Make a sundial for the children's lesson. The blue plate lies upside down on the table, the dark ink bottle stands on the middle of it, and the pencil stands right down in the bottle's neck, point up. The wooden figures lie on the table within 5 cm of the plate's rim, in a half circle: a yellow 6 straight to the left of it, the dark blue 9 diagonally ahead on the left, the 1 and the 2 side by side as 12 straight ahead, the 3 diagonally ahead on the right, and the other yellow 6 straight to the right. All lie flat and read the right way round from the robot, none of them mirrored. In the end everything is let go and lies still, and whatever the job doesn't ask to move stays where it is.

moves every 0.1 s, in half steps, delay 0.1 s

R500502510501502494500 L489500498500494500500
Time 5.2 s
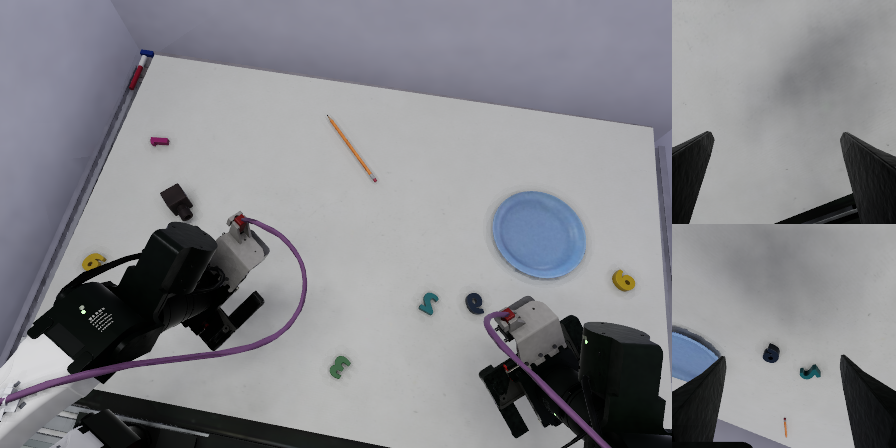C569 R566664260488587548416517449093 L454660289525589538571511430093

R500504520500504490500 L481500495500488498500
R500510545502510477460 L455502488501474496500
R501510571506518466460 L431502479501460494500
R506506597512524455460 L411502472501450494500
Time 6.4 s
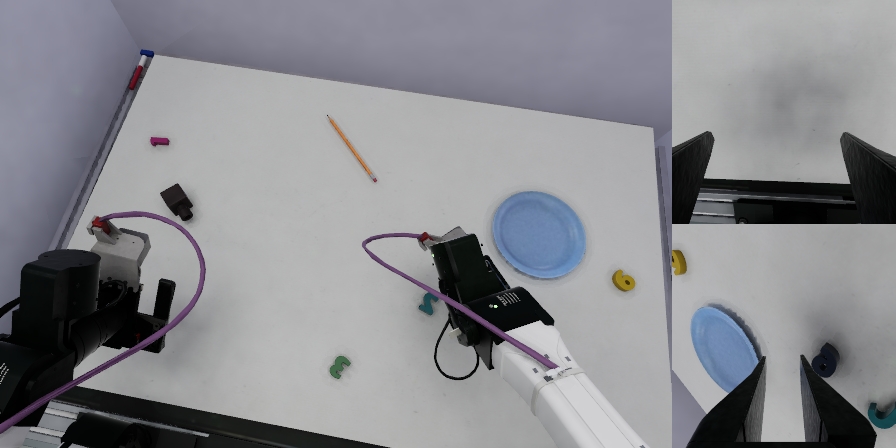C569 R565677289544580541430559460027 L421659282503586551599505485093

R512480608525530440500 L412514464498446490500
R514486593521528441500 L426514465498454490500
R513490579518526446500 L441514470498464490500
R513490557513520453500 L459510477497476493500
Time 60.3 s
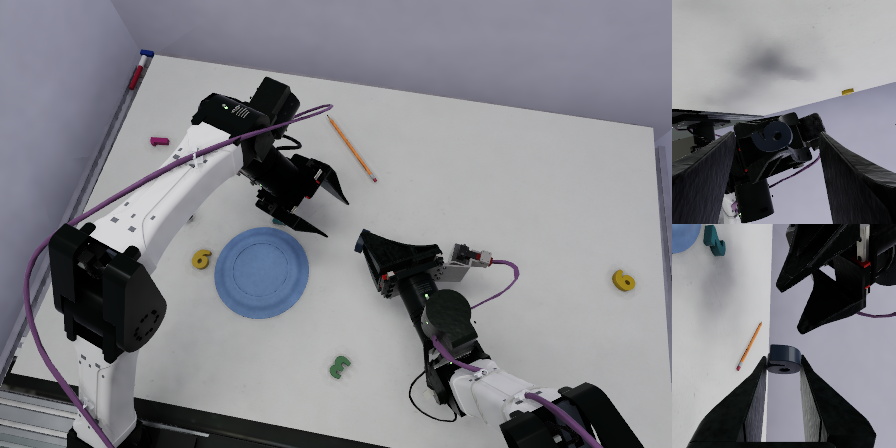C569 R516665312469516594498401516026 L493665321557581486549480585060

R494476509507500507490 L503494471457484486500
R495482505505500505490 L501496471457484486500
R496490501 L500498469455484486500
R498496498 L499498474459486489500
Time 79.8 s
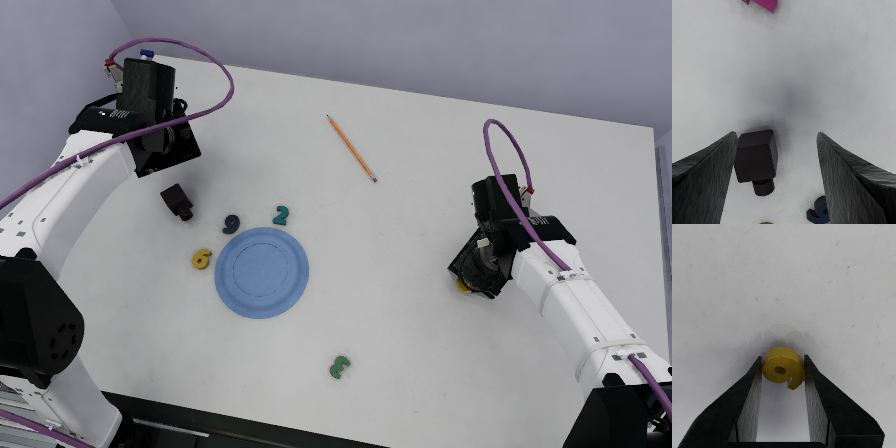C569 R558687301517597518422502563034 L422668353478584550591500541058

R439466510507524493490 L473538564499532496500
R441474509505526493490 L473534564499536496500
R432480505502528491490 L469534575499540494500
R444486505500524492490 L474534566499532494500
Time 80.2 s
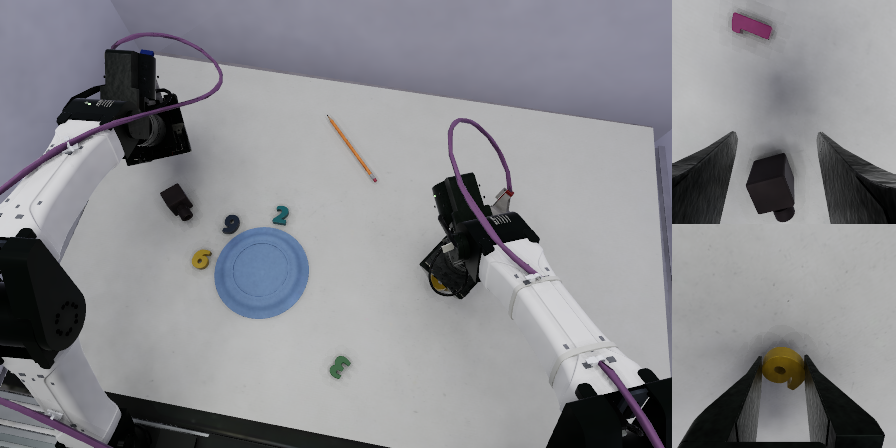C569 R546685301519596519428500570034 L418670359486586550596499528058

R439486499500524492490 L470540559497532494500
R441486501500526490490 L473544550493536495500
R431484503500528490490 L470546557493540495500
R447484502500522490490 L474544548493532495500
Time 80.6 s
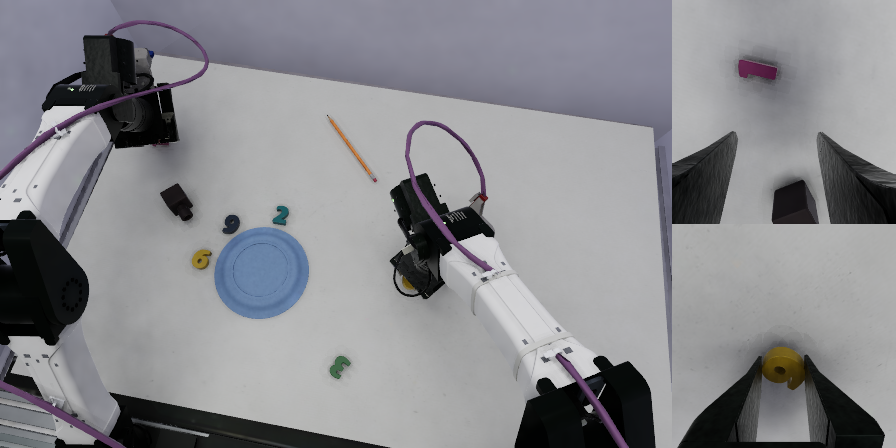C569 R534686302520596517435500576034 L413671367494586551599498515058

R442484497500522490490 L476546535493528495500
R444484494500524490490 L481546528491526496500
R433482501500528490490 L484542532493526495500
R449484499500522490490 L486540531495522495500
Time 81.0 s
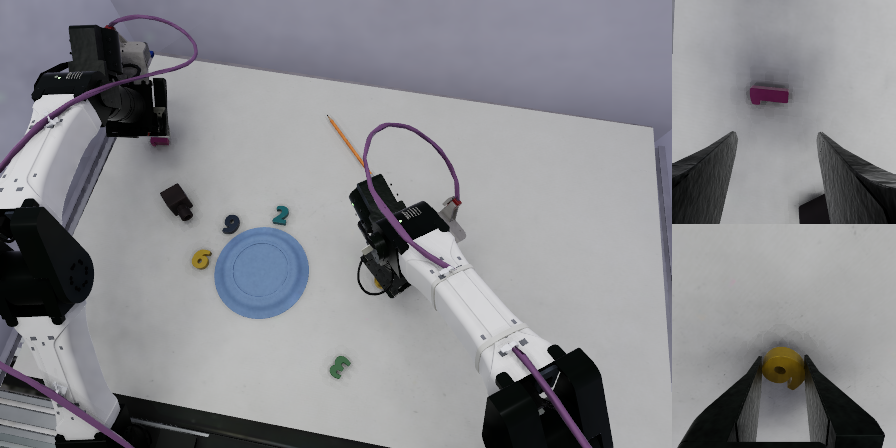C569 R522686302522596515442500582034 L409673372501587549600497503058

R446486492500522490490 L489542518495516495500
R447486490498524488490 L494542509495512495500
R436484494500526490490 L496538511497508494500
R454486494500520490490 L497534515499506496500
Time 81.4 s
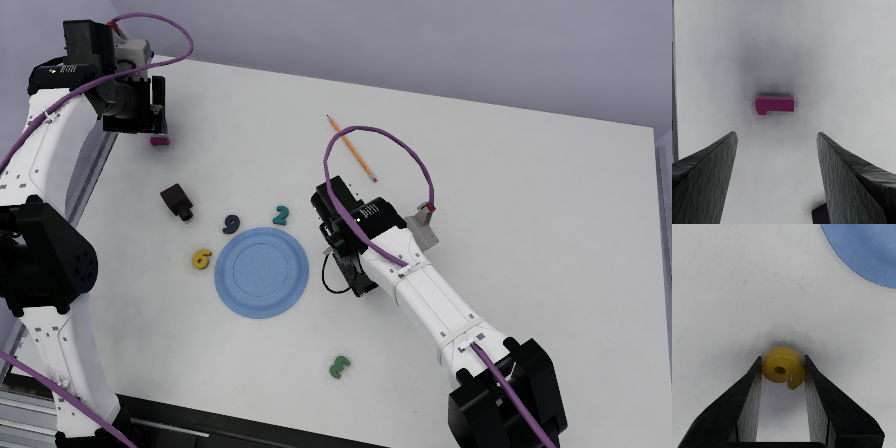C569 R510687302522597513450500587034 L408674373504588547600497497058

R462488485498518488490 L495534517499504496500
R473486485495518487490 L493534518
R472482493498518488490 L495532515
R484484493498514488490 L496524509
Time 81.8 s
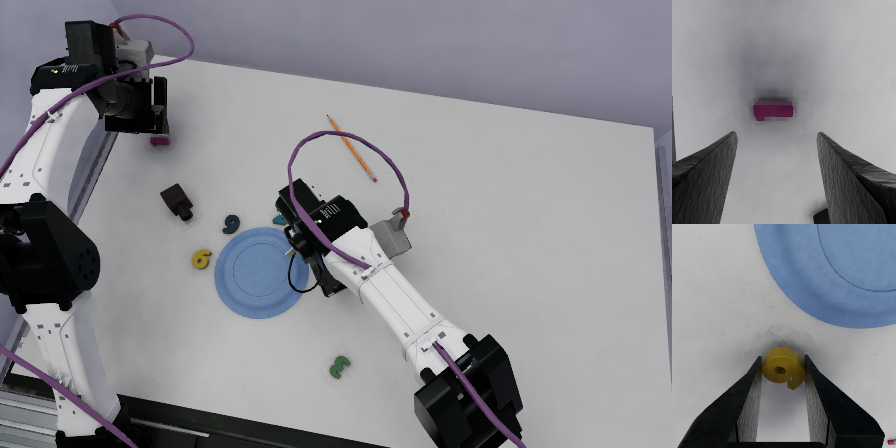C569 R500687302523597512458499591034 L408677374506588546600496496058

R495492483495510487490 L498504509
R501496482496508489490 L500490510506502499500
R508494486498506488490 L502486512506502501500
R512498490498502490490 L501488508
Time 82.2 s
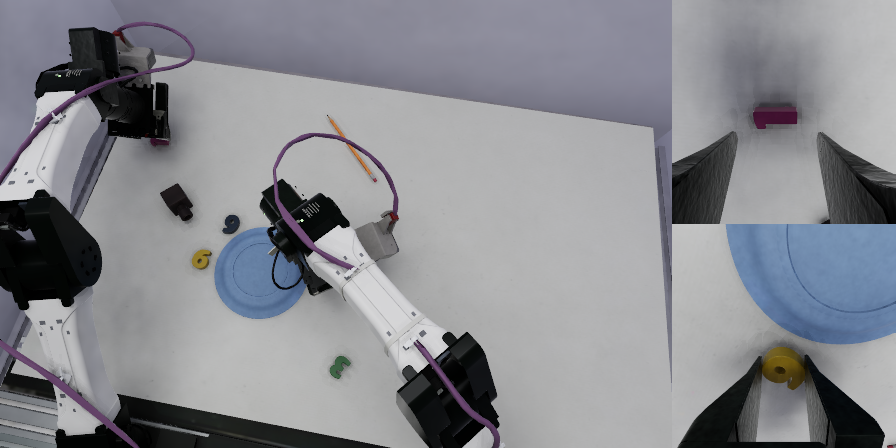C569 R496688302525596510463500593034 L407680374507589545600494495058

R513500491498500490490 L499490504
R513502493500500492490 L500494500
R513506493500500492490 L502496498
R513512491500498490490 L502496498
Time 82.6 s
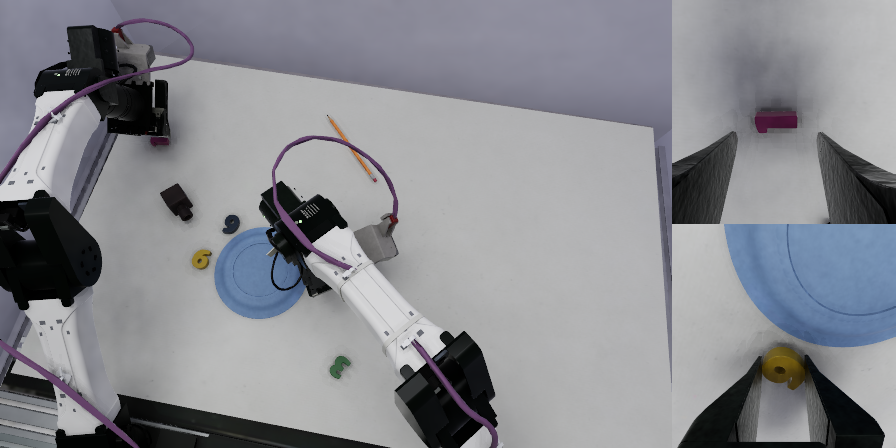C569 R496690301525596509464501593034 L407679375507588546600495494058

R511508496500498492490 L502496498
R508500499503498493490 L500496498
R509498496501498494490 L500496498
R511494496500498492490 L500496498
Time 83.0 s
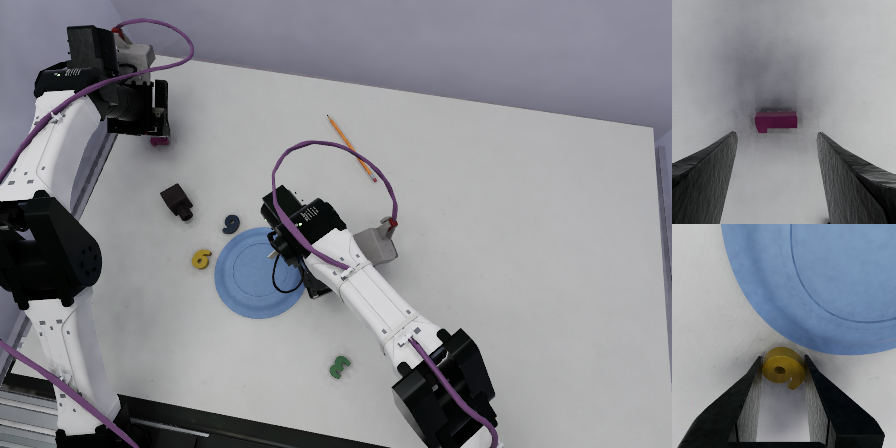C569 R496692301526596508464502593034 L407679375507588546600495494058

R511492496500498492490 L500496498
R511492496500498492490 L498496498
R511492496500498492490 L498496498
R511492496500498492490 L498496498
R509492496501498494490 L500496498
R507492497 L500496498
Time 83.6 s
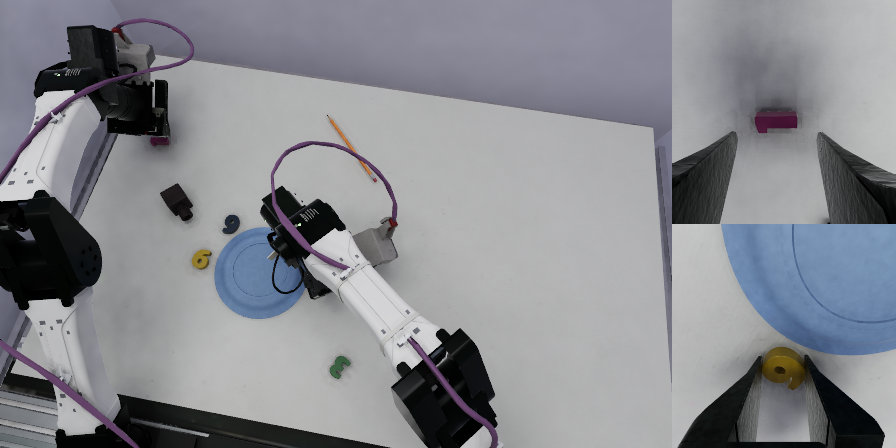C569 R497692301527596509464502593034 L407679375507588546600495494058

R504492497 L500496498
R502492500 L498496498
R500494500
R498494500
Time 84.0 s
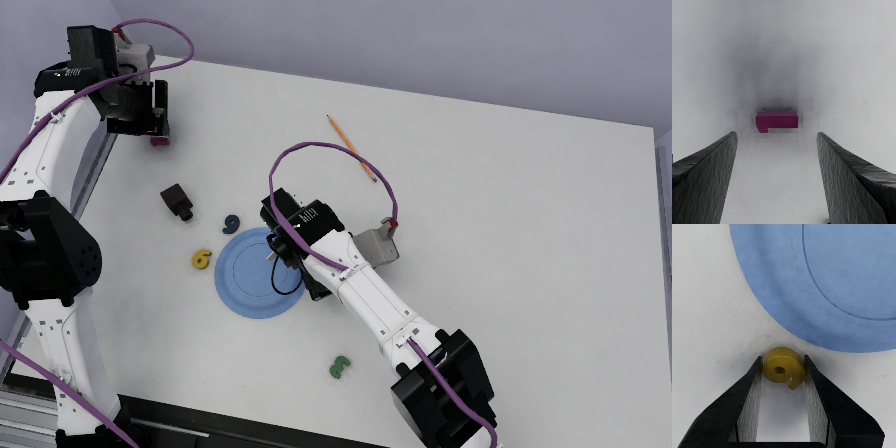C569 R498692300529595508463503593034 L407679375507588546600495495058

R498494502
R498494502 L502496500
R498494502 L500496502
R498494500 L500496502
R498494500 L500496500
R498494502 L500496502
R498494502
R498494500
R498496500
R498496500
R498494502
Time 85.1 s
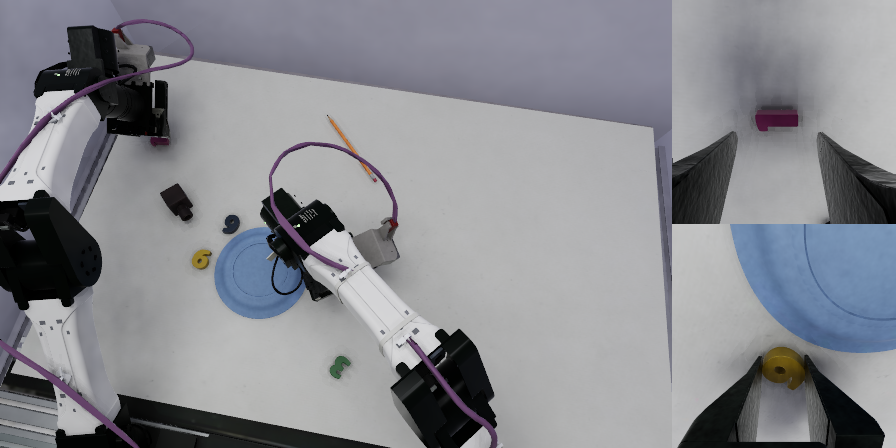C569 R498692300530595508463503593034 L407679375507589546600495495058

R498494502
R498494500
R498496500500500500514 L500510500
R498496500500500500513 L500522500502498500500
R498494500500500500512 L500538500
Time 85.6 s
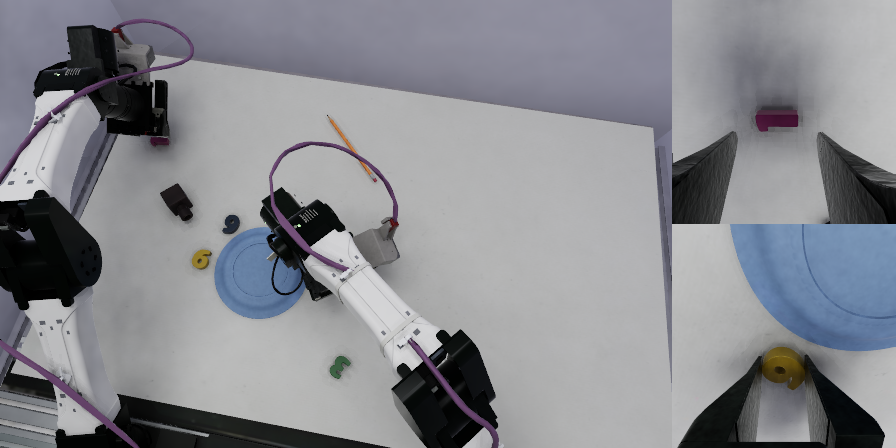C569 R498691300529595509463503593039 L407679375507588546600495495058

R498488500 L500554500
R502468498 L500546502
R503448495 L499536504
R508430490 L499524506
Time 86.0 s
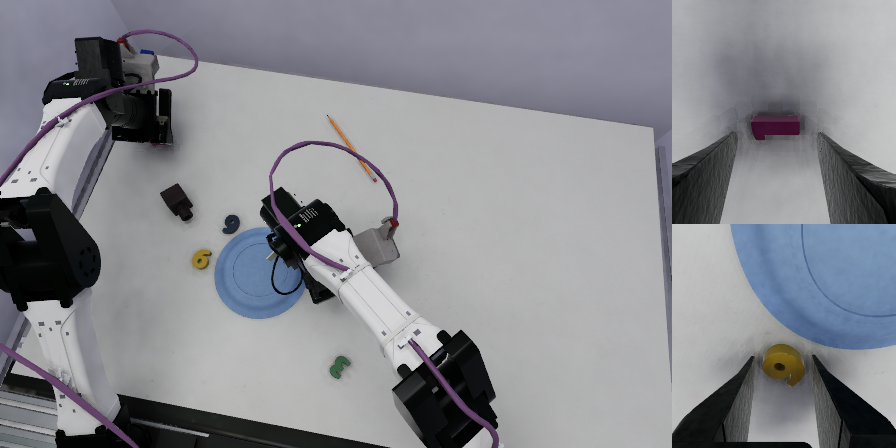C569 R498690300529595509463502593045 L407685374507589546600495495058

R513420485 L501518504
R530426478502502502500 L500516500
R544436475503506504500 L502518498
R566448471507508507500 L501520496
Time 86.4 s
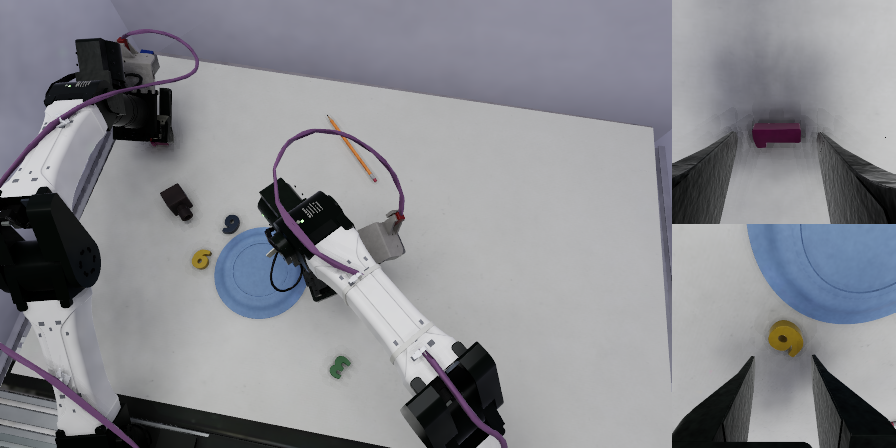C569 R498682300528595511463500593045 L407685375507588548600495495058

R572458480512512510500 L501520496
R562476496512512512500 L501516496
R560478505517512513500 L500510498
R558482505517512515500 L500506500
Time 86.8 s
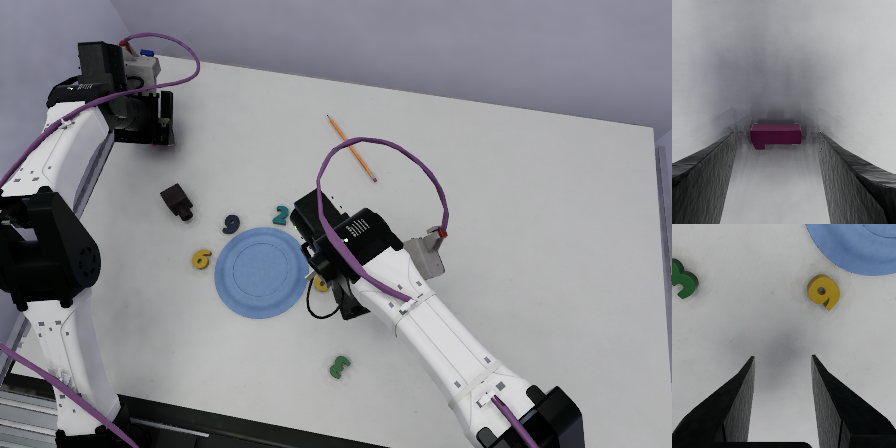C569 R509672292526596512467497594045 L407686375507588547600495495058

R566484494517510515500 L500506500
R547486501512508512500 L500506498
R547478503515508513500 L502504498
R549482501513508514500
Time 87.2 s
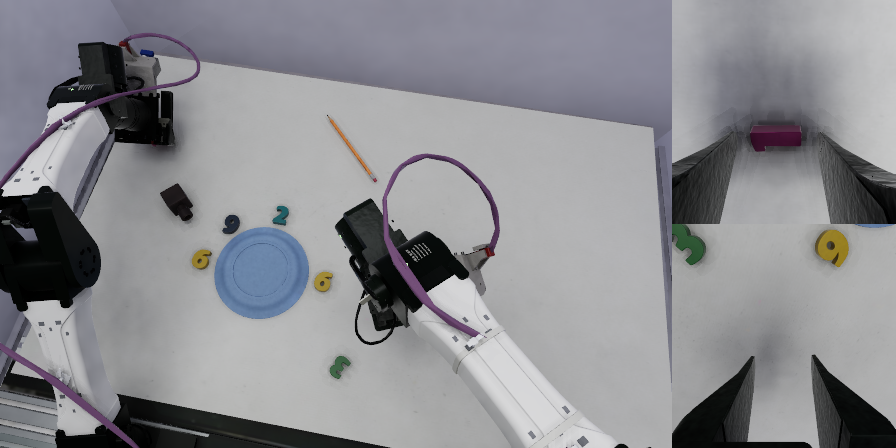C569 R521666289521596519474487596045 L407687375507588547600495495058

R567488487511508514500
R556486493509508513500
R553478498513506514500
R547482499512506512500
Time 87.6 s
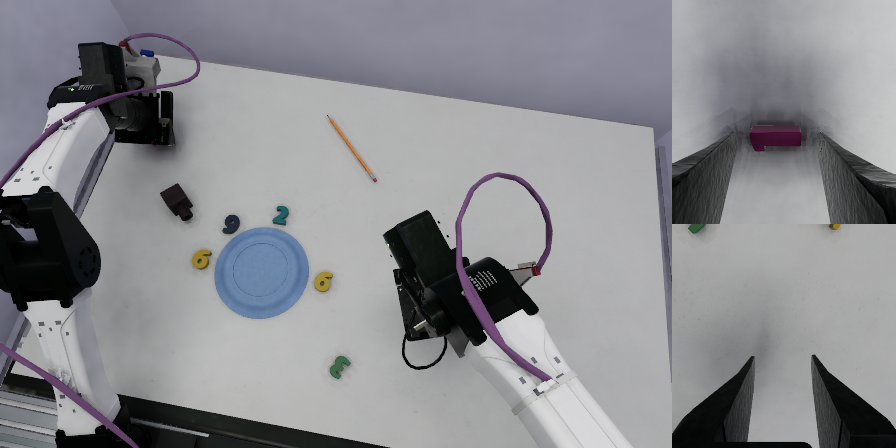C569 R531662285518596524480480596045 L407687375507588547600495495058

R551492492508506511500
R550492495508506511500
R531496502506502509500
R523502504503500507500
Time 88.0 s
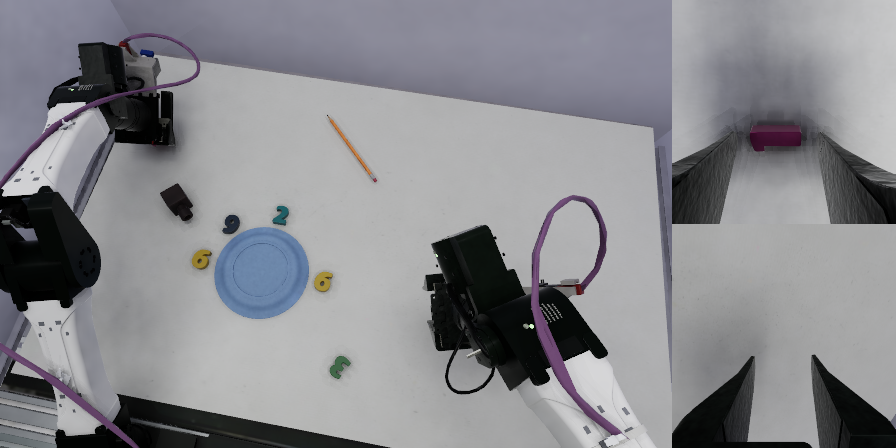C569 R540656283514594531486471595045 L407687375507588547600495495058

R517506505501500508500
R519510505501500506500
R517508505
R513506506501500506500
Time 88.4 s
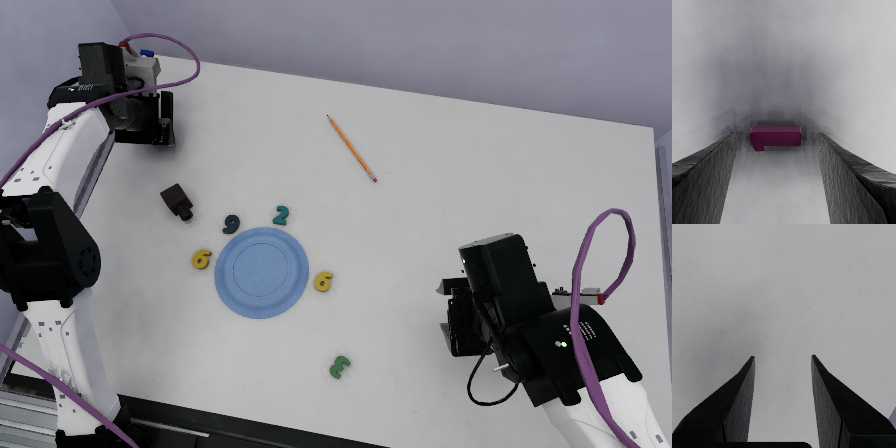C569 R544654281512594533488468594045 L407687375507588547600495495058

R512508508
R513510506501500506500
R514508508
R507510507
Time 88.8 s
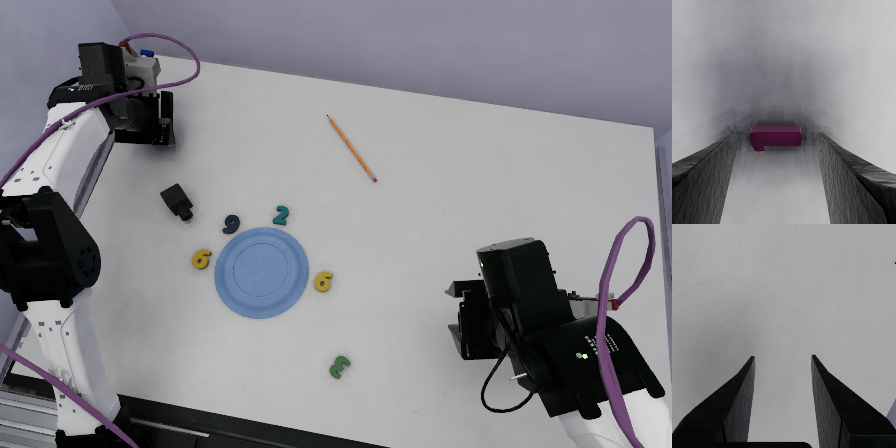C569 R546653281511593534490467594045 L407687375507588547600495495058

R502512512
R498516513
R498518513
R498518513
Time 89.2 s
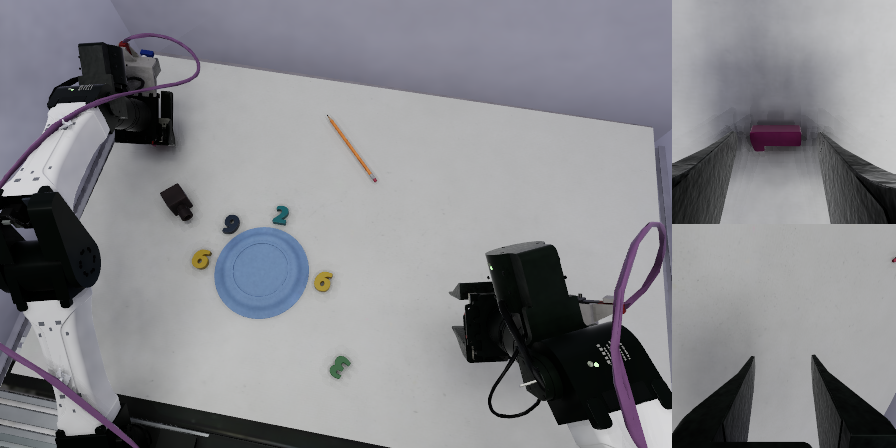C569 R547652280510593536490465593045 L407687375507588547600495495058

R498518513
R498518513
R498518511
R499516506
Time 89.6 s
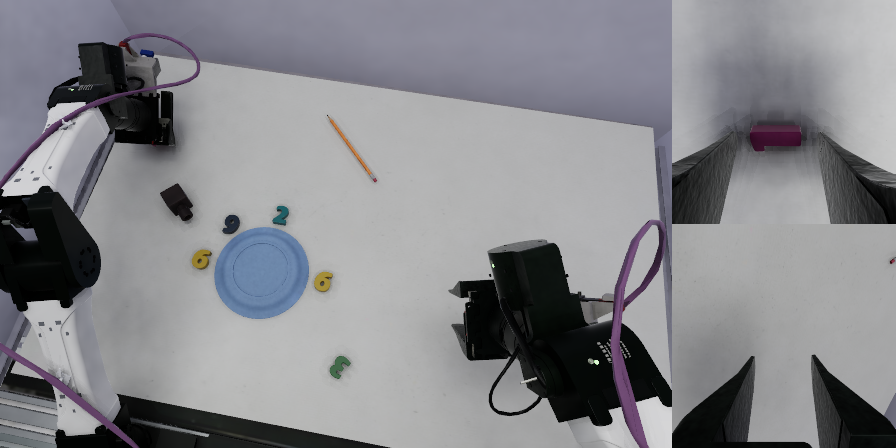C569 R547653281509593536490465593045 L407687375507588547600495495058

R498510502
hold
hold
hold
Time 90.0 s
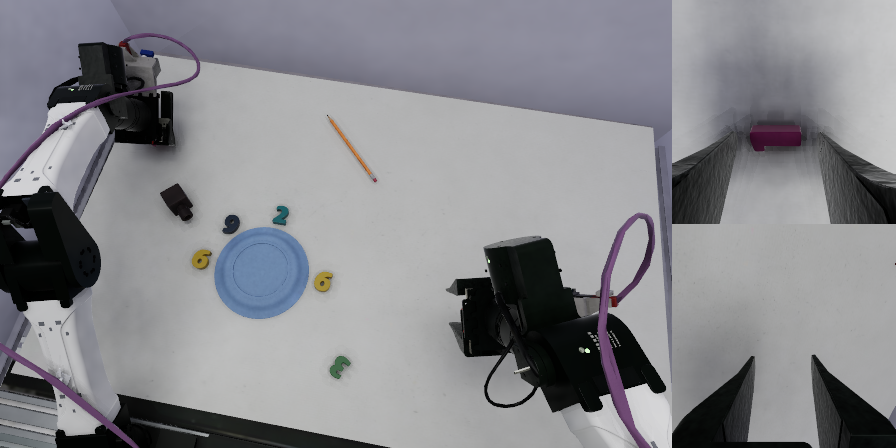C569 R547655282509593534489466594045 L407687375507588547600495495058

L500502500498498500460
L500502500498498500460
L500502500500500500460
L498502500500500500467
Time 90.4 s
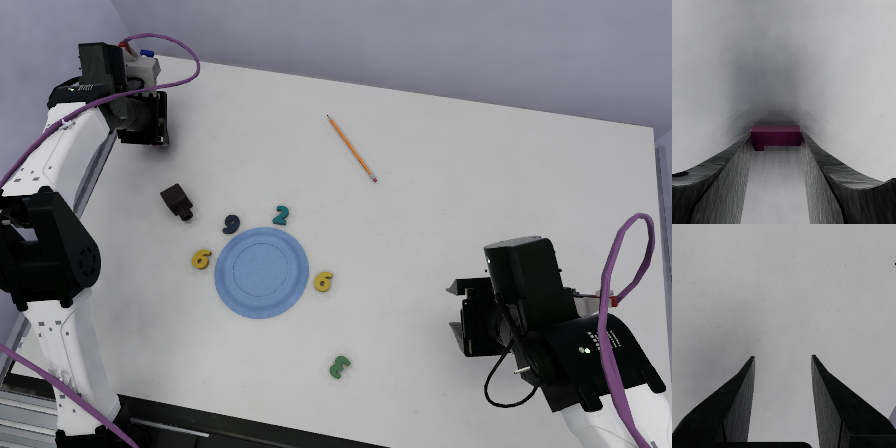C569 R547655282509593534489466594045 L407687375506588547600495496034

L498502500500500500467
L500500500500500500467
L500490500
L500478500
L502454500
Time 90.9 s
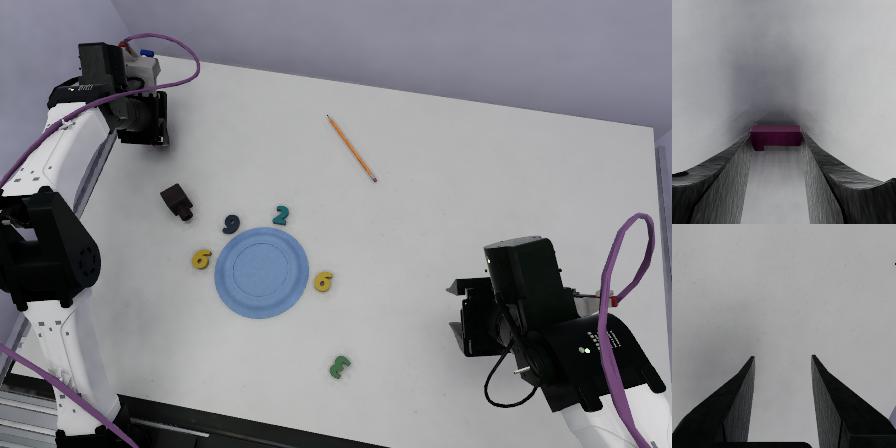C569 R547655282509593534489466594045 L407687375506588547600495496034

L506430499500504500490
L519428492502516500490
L533442480502526500490
L553468459498542500490
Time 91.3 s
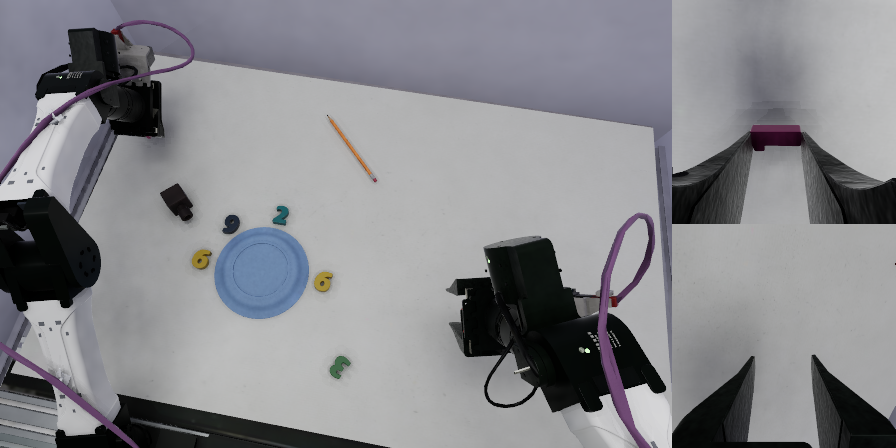C569 R547655282509593534489466594045 L407680375506588547600495495034

L572472452500554498490
L585464455506564497490
L590458460511568496490
L587458465513570495490
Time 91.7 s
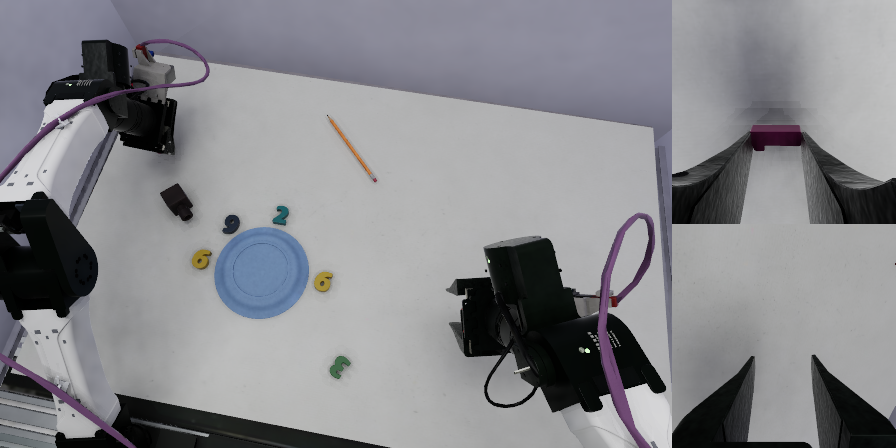C569 R547655282509593534489466594045 L414682367515591538597494475034

L586460469515570495490
L584464472515570495490
L585468467515570495490
L587470463513570495490
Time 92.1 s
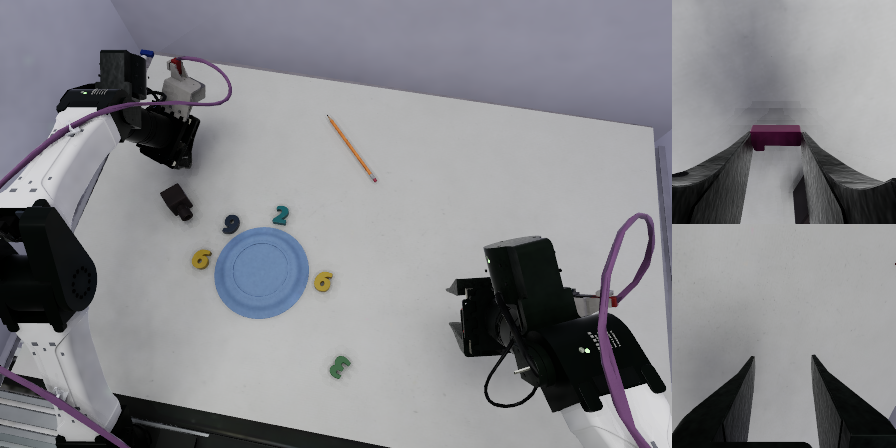C569 R547655282509593534489466594045 L425682360527591532586493449034

L588470461513570493490
L588470459513568493490
L587472453511568492490
L586474447507568493490
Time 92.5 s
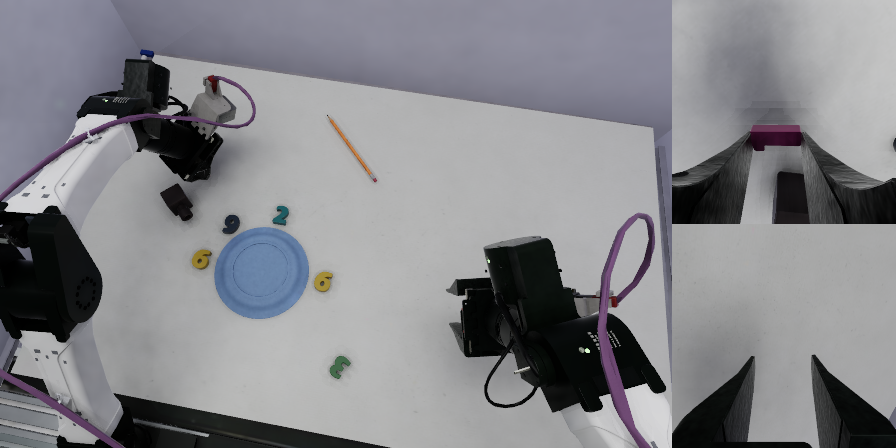C569 R547655282509594534489467594045 L436682354535590525567494426034

L586474447506570491490
L585476445504570491490
L584478439504570491490
L584478437502568491490
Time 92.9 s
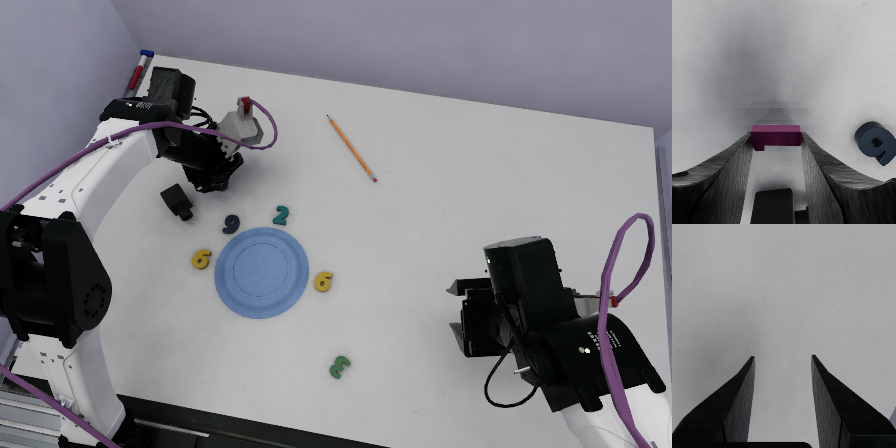C569 R547655281509594534489467594045 L447682348541590514543494410034

L585480435502568491490
L585478435502568491490
L580480438500566490490
L562478452500550490490
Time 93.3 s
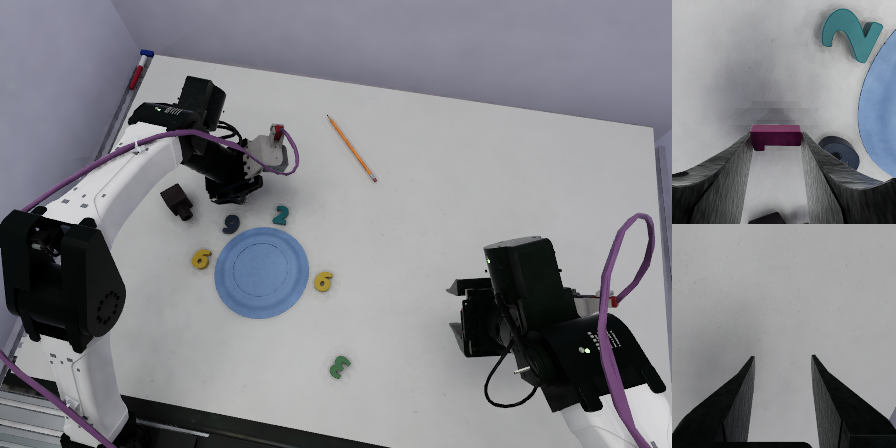C569 R547655281509594534489467594045 L458682341543590501515495401034

L553480459500544490490
L548484464500538490490
L543486467498534490490
L538494473498528490490
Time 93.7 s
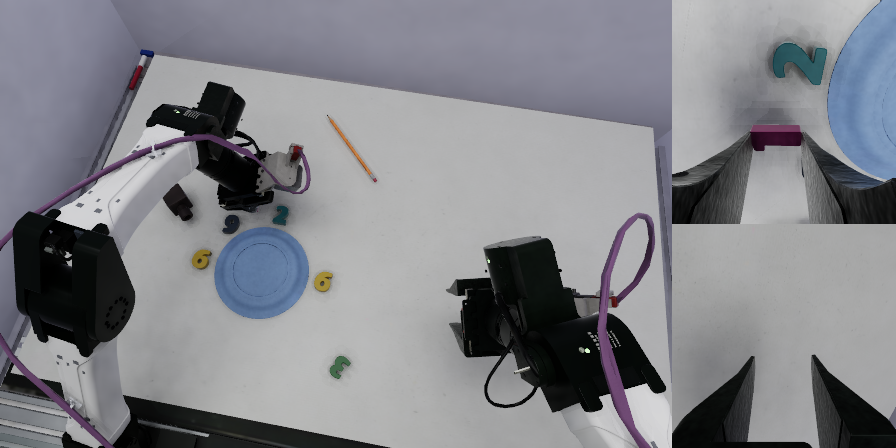C569 R547655281509594534489467594045 L464681336543590494496496400034

L532504478496520491490
L523506481496514491490
L519512482494512491490
L519518482494510491490
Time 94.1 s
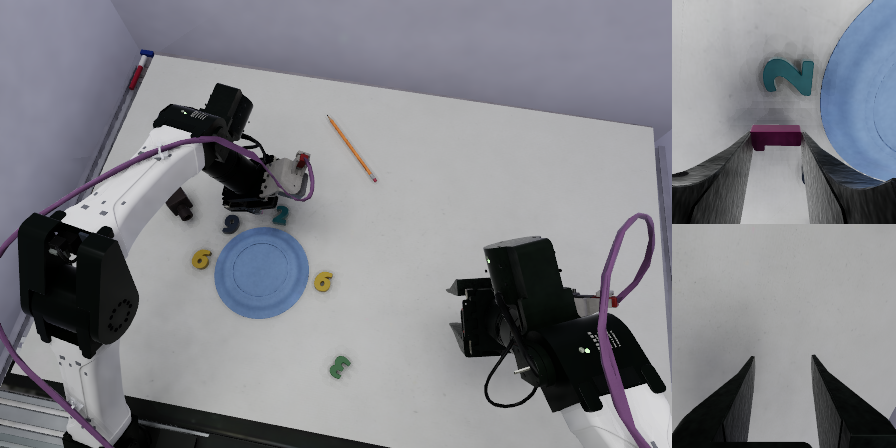C569 R547655281509594534489467594045 L467681335543590493489497401034

L519524482492508491490
L519528480492508491490
L519528482492508491490
L519530482492508491490
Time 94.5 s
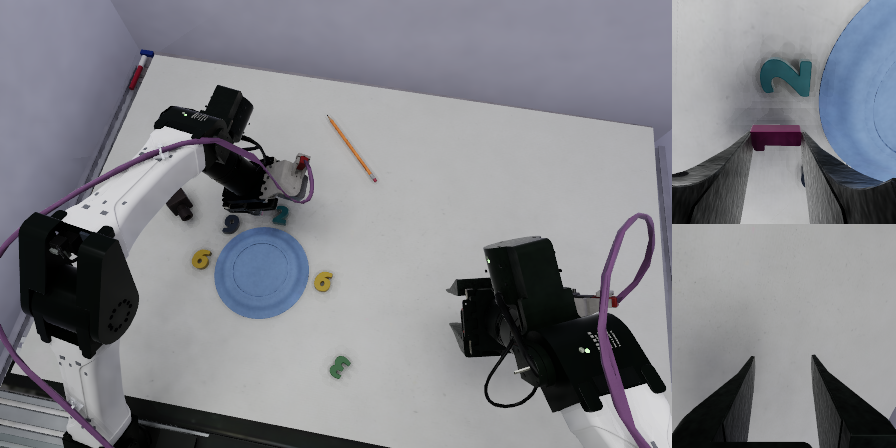C569 R547655281509594534489467594045 L466682334543590492488497401034

L519526482492508491490
L519524482492508491490
L519522482492506491490
L519522482490506492490
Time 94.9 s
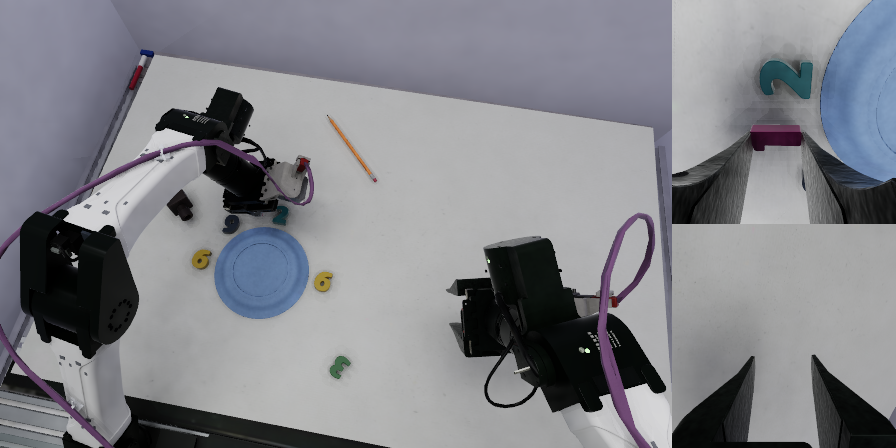C569 R547655281509594534489467594045 L466683334543590493488498401034

L519520480490506492490
L519518480490506492490
L517516483493506493490
L513512485495506495490
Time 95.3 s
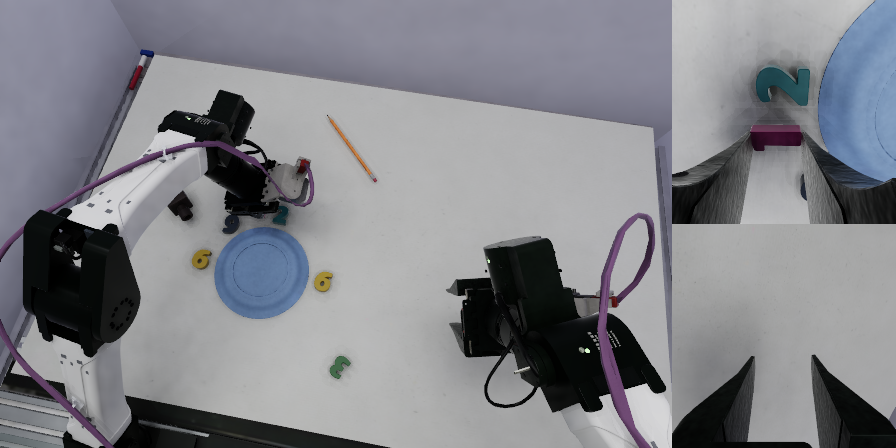C569 R547655281509594534489467594045 L467684333545589490487496401034

L507506493
hold
hold
L496498503
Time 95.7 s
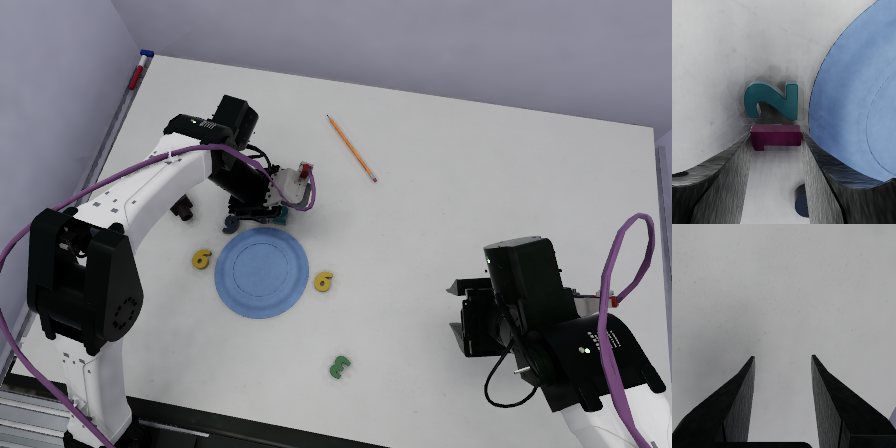C569 R547655281509594534489467594045 L469686332546588487484494401034

L496498503
L496500503
L496498503
L496498503
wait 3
R510502488505504503500 L498500502500498500514
R520504476507508505500 L498498502500498500513
R538512454514512510500 L500492502500500500513
R553518437519516513500 L500486502
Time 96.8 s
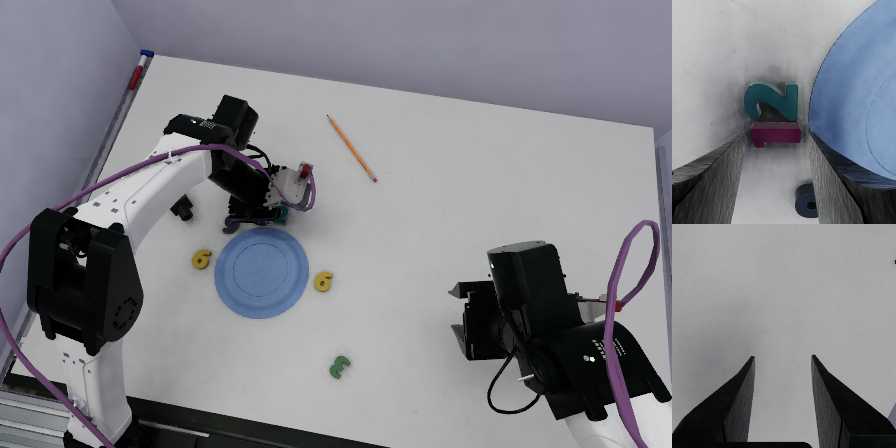C569 R547654281509593535490466593045 L469686332546588487484494401045

R545520447519514513500 L500484502
R526514465517510513500 L500462502
R511514482512504512500 L500444498
R503520493506502509500 L502432489
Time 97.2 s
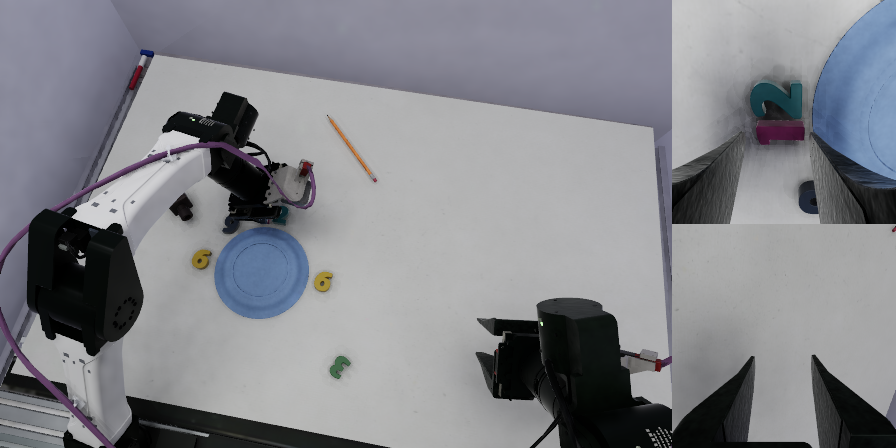C569 R556655270510590543500457590045 L469684333547588488484495401046

R499520496501500508500 L504428479498504500500
R494516501501498506500 L515446448498514502540
R494516501501498506500 L528454423500522500540
R494516499 L539456415504526499534
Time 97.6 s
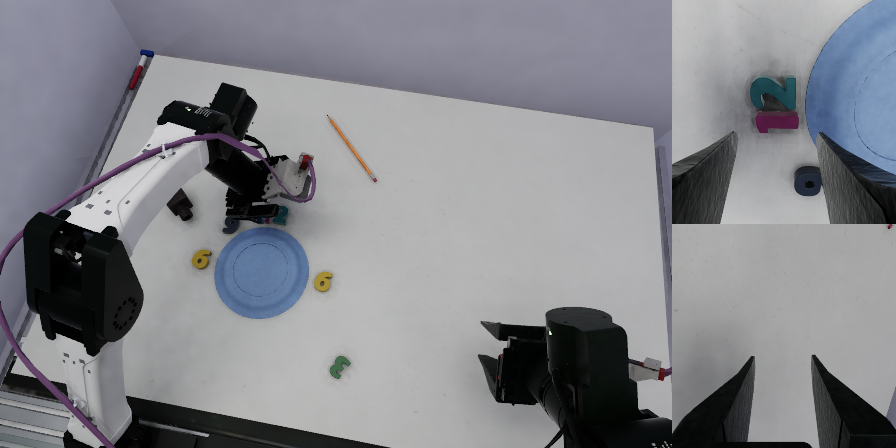C569 R557655270509589546502454589045 L470679331546588485482493402070

R494516499 L543460406506530499507
R496512499 L543462415507530497500
R496506503 L541470415507532497500
L531474439507524497500
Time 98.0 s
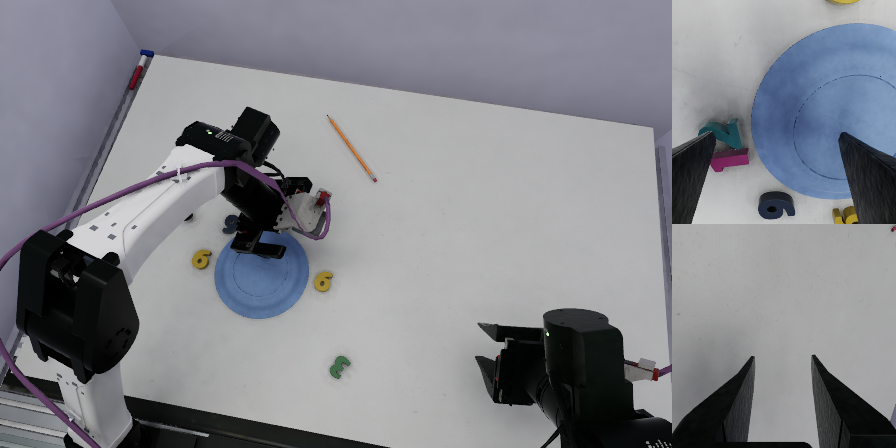C569 R557657269507589545502455589045 L476678316542588477468490406090

L533474439509524494500
L535474436509526494500
L538476422509528494500
L537472436509526492500
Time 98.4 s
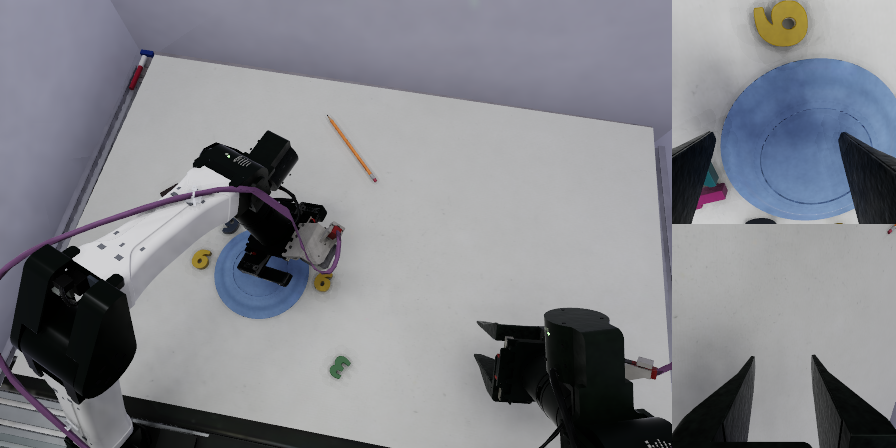C569 R557657270506589546503454589045 L481679306538588472457490410090

L537474436509526492500
L537476436509526492500
L540480421507528493500
L534478432507524493500
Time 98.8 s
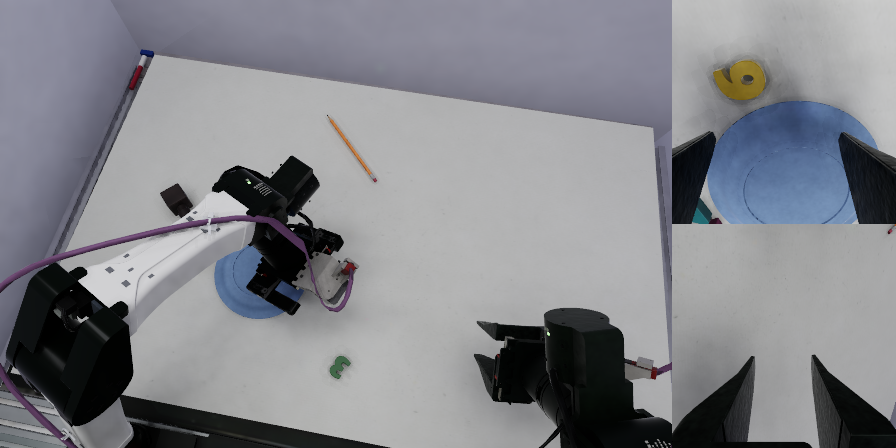C569 R557657270506589546503454589045 L486679295535588468446491417090

L538476432507524493500
L536476434507524493500
L540480421505528493500
L532480433505522493500
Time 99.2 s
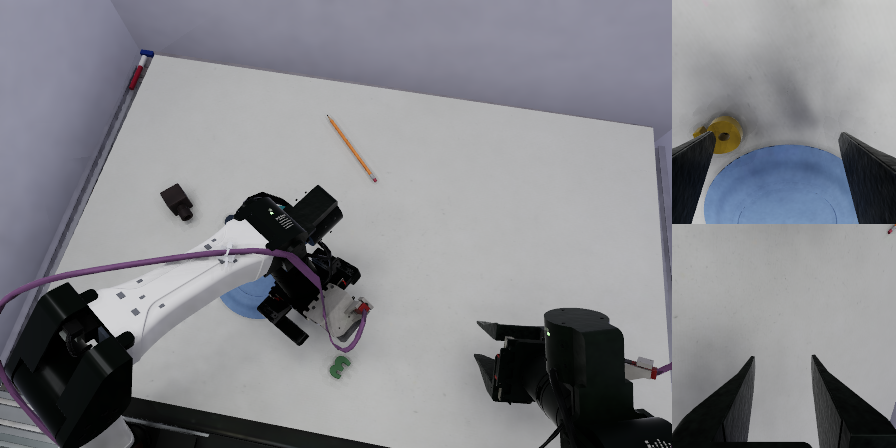C569 R557657270506589546503454589045 L492679284531588464435491424090

L532480431505524493500
L532480431504524491500
L538480422504526491500
L532480433504522491500
